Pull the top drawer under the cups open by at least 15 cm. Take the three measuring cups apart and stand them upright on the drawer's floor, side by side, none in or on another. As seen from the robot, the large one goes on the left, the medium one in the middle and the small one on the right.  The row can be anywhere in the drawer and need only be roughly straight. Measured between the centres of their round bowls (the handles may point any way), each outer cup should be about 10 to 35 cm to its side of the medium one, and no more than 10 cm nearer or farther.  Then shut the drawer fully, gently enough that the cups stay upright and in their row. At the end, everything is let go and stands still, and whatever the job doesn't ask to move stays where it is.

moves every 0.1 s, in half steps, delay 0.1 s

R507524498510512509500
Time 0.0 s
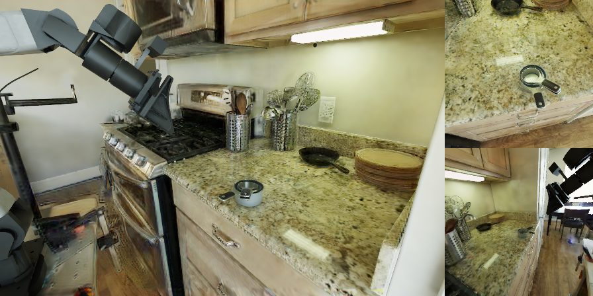C519 R466527376568564537547501412074

R514550495519524520500
R522596489534542536487
R523644485543554555487
R524670488551560566490
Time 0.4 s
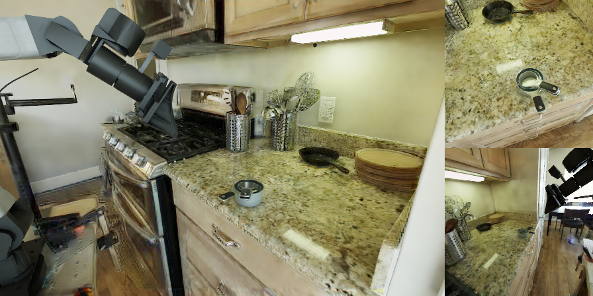C519 R470531374570562535534514407061

R522676494555564571493
R518670496558566570489
R515664498560568568493
R513660497562568569490
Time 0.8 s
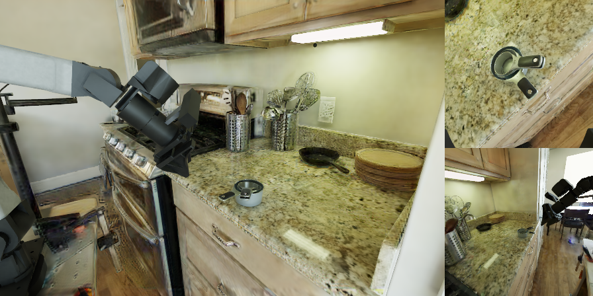C519 R478554371562572531495544410043

R511662499562568571493
R509656506557560565493
R506648514550554559500
R510650525534536542500
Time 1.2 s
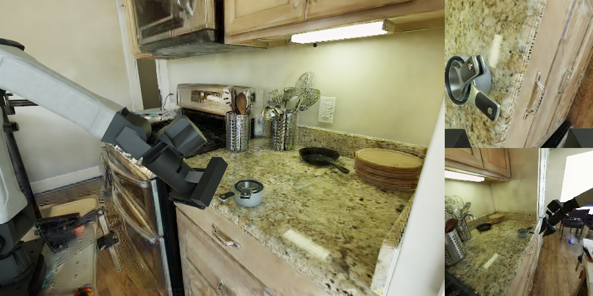C519 R485576370552578535454560434029

R516658533521522531500
R505640528510510525500
R489618524504506524500
R486566519502502515500
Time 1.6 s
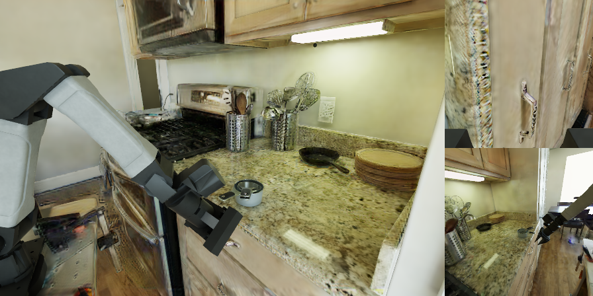C519 R491597374548580537440560448029

R491534512502500509500
R490520506
R493518504
R491520504
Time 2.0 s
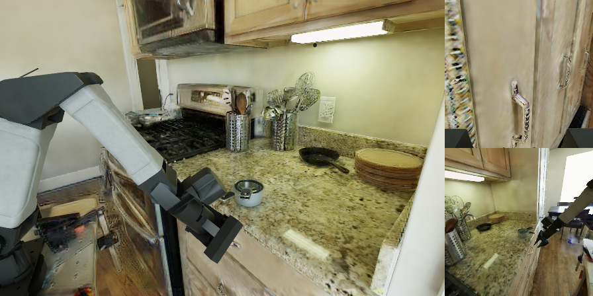C519 R491601375546581537438559448029

R491520504
R491518504
R493512504
R495506505
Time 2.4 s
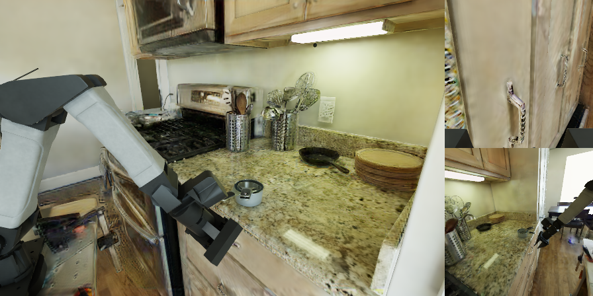C519 R490603375544581537437558448029

R497502503
hold
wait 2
R511520513
R520534524
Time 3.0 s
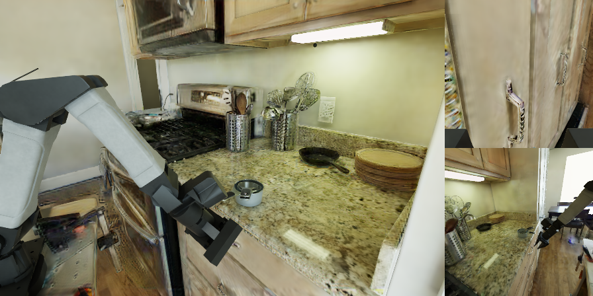C519 R490604376544581538437558448029

R518534524
R516530519
R522524512
R524522511497504497500
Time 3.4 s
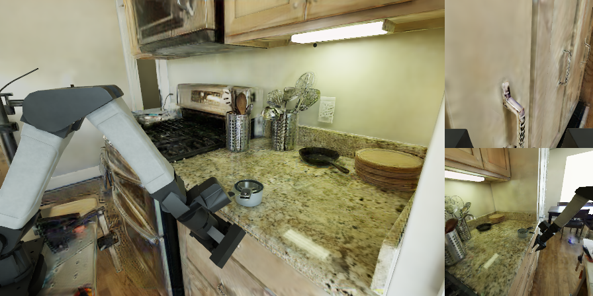C519 R492610380542582539437558448029

R519520507497504497500
R514518504496504499500
R512512501
R511512497496504499493
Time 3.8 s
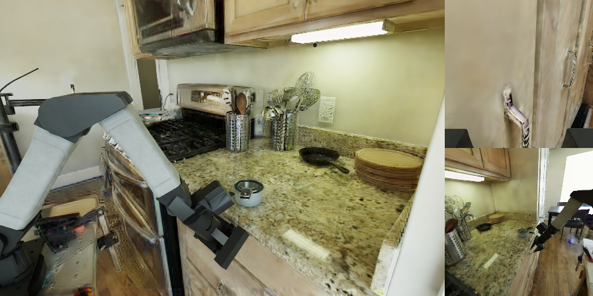C519 R494613383543581539437558448029

R509514496497504497493
R508518494
R504516493
R500514494
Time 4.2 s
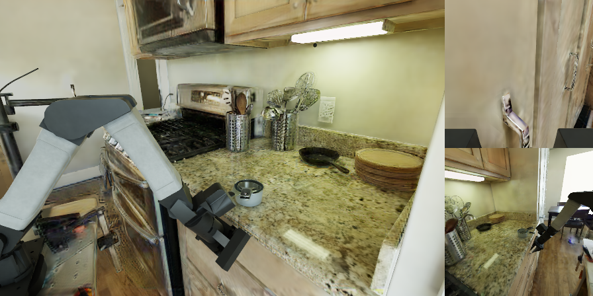C519 R495615383544581539437559449022

R500510494
R500508492
R500508494
R500508494
R500506492
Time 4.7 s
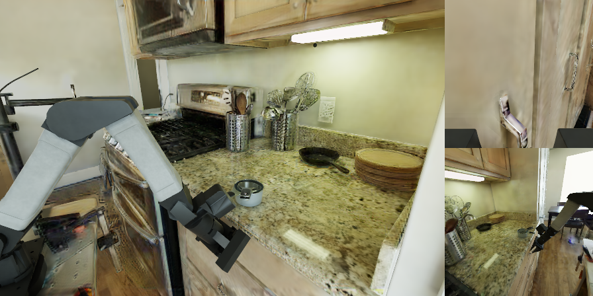C519 R495615383544581539437559449022

R500506494
R499504496
R499504498
R497502497
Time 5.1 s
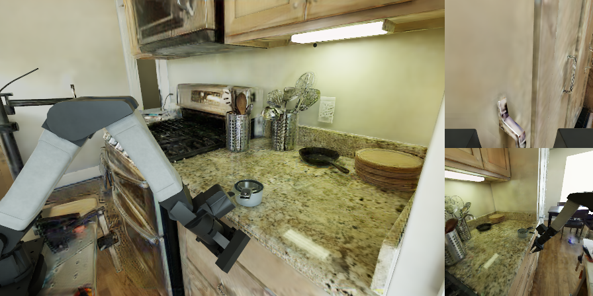C519 R495616382544581538437558449022

R496502499
R496502499
R496502499
hold
R496502499
R496502499
R496502499
hold
R498502499500500500479
R498500499500500500479
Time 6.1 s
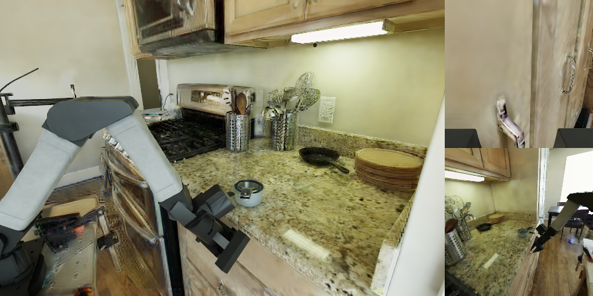C519 R495616382545581537437558449016

R498500499499500502491
R498502499499500502491
R498502499500500500491
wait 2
R483500487499500502491
R469502475
R435502449491500510491
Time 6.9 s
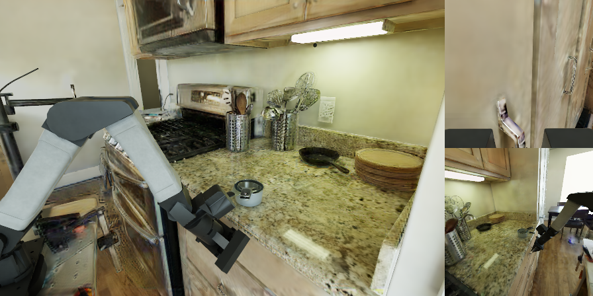C519 R495616382546581538438559449010

R404502426484498522491
R384500408480496528491
R377500402480496528491
R381500405479494525492
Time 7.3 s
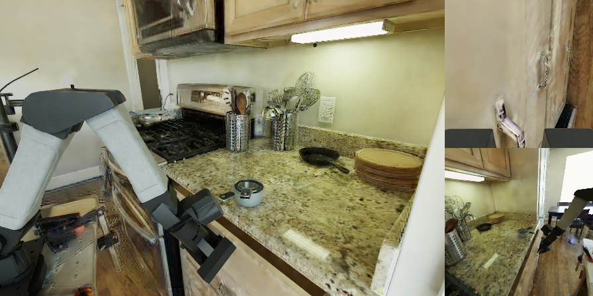C519 R483616372538587531432550446009

R388498409479494525492
R393498413479494523492
R395498415479494523492
R411498430484494514492
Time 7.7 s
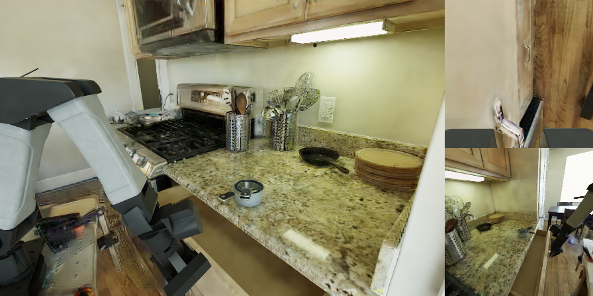C519 R466616358525594522426533442008

R430498444490494508493
R457496468495494503493
R478496484498494501493
R488496492
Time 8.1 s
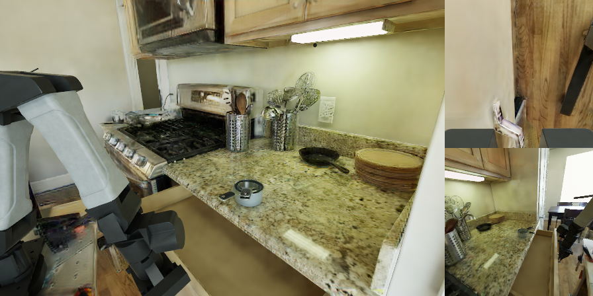C519 R457616350521596517425527440008

R491496495
R490496497
R490496497
R493496496
R493496496
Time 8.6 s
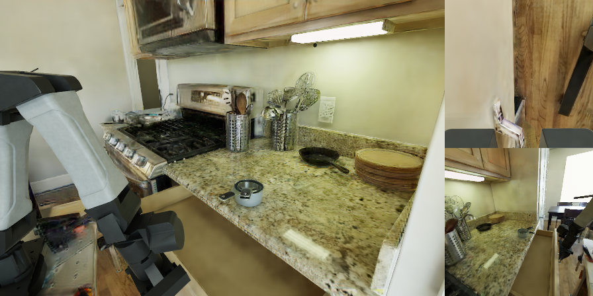C519 R456616350520596517426527439008

R494496498
R498496499
R499496502
R501496504
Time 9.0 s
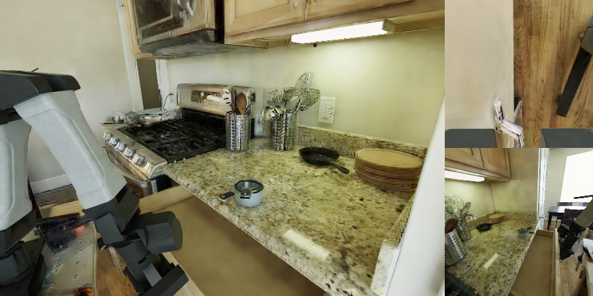C519 R455616349520597516426526438008

R503496505
R503496505
R503496505
R503496505
R503496505
R503496505
R503496503502502501514
R503496503502502501512
R503496503502502499511
R519502497498502493500
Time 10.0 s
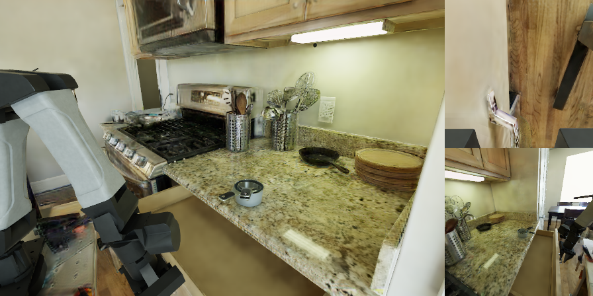C519 R452616350516597518425524438020

R518502495496502493500
R512502493
R510502494
R506502493
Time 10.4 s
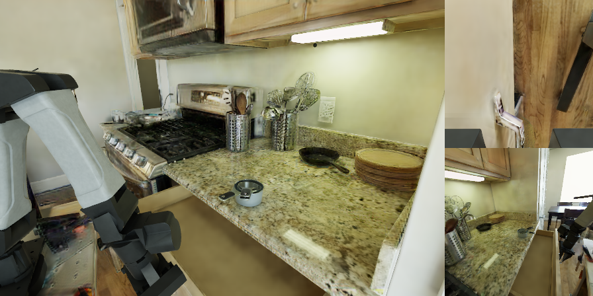C519 R454615350519597518426526439018

R506502493
R505478495
R503456497
R509406498498500501500
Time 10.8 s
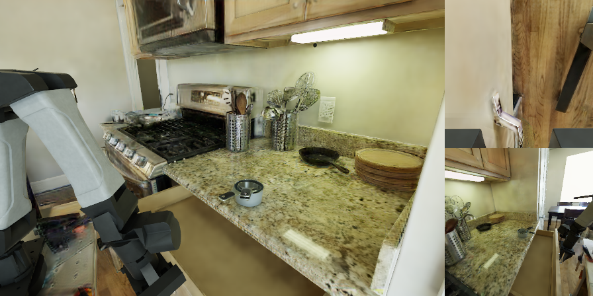C519 R453614349517597517425524439018

R521370499494500500500
R543350501492500498500
R554348506491498495500
R559386512494476486500
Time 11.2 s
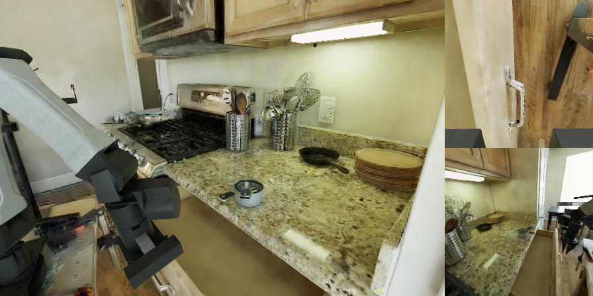C519 R453594349511598514423517438018

R558418516496456476500
R559442518495430472507
R558452522496412470507
R569458527497402466507
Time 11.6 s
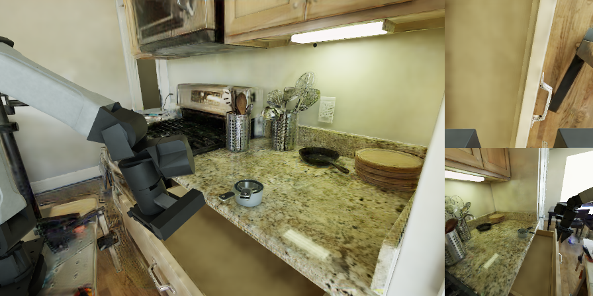C519 R464579351521597514440524424024

R570468532498396468500
R573472535498394468506
R577472538499392466500
R576472539499390465506
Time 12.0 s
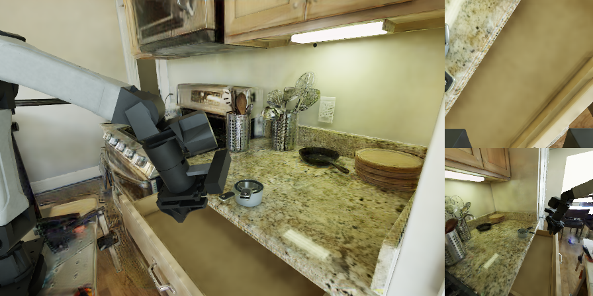C519 R477572355530592524486530406031

R576472539499388465500
R576474541499388465505
R578474542500388463500
R580474542500390463506
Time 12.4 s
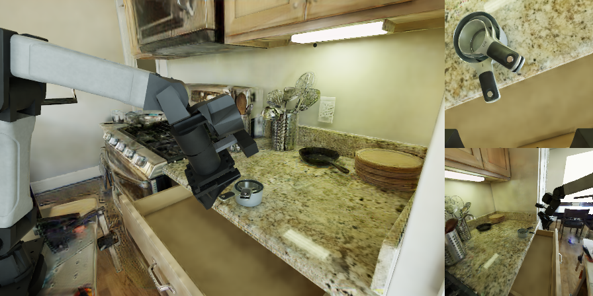C519 R489566359530587539539526411037

R582474543500390461505
R585476544501390459506
R585478546503392457500
R570486540504408462500
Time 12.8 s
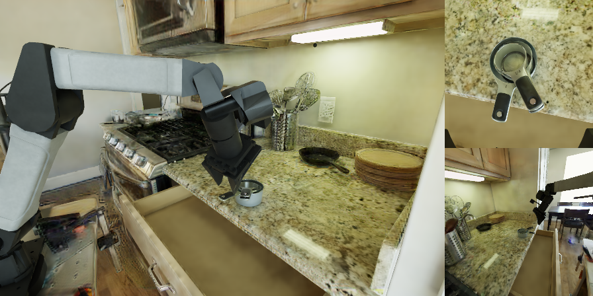C519 R501560363520584551580516442045

R557494534505426468500
R532504527505452481500
R521510522506470487500
R507516519504482495500
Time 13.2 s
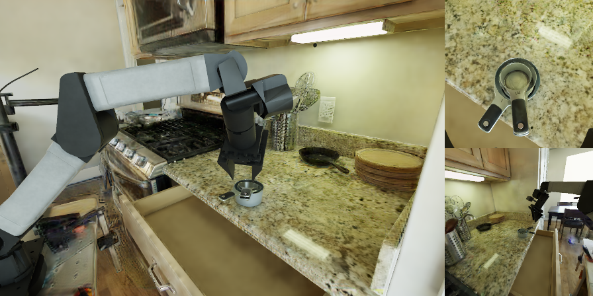C519 R509556366515581557595503470046

R502516517504488499500
R500518516504490501500
R500518516503492503500
R498518514503494503500
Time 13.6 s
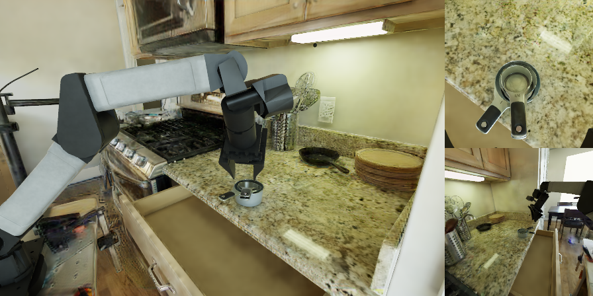C519 R510556367515580558597501474046

R500516508
R499508502
R500506500
R501506498
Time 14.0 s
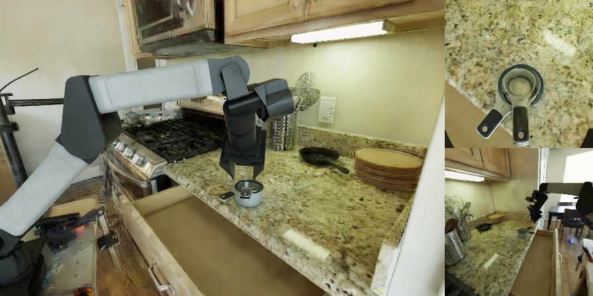C519 R510558368513579560597502477046

R501506498
R501506498
hold
hold
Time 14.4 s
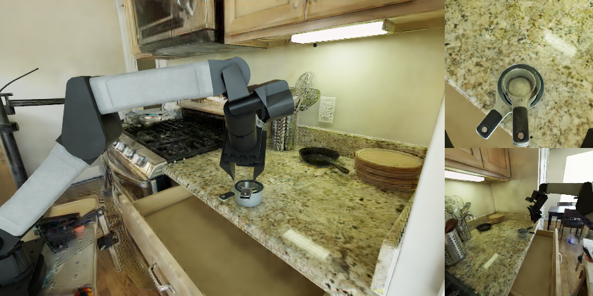C519 R510558368512579560597502477046

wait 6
R505514514498498501500
R509530527
R515542544496496501500
R511546553
R505542543
